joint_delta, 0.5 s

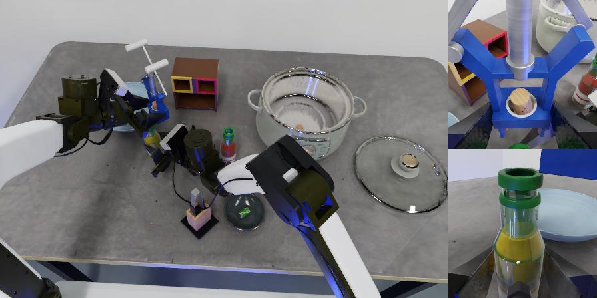R joints 44 138 80 47 -13 -2, 419 170 56, 49 84 -21, 86 -50 0, 42. L joints -6 95 58 5 38 23, 435 148 161, 58 -69 -43, -77 -64 0, 46. Camera -78 -30 726, 58 2 -81, 5 -100 1

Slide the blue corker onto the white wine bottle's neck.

R500500500500500500491 L505522484539505497454
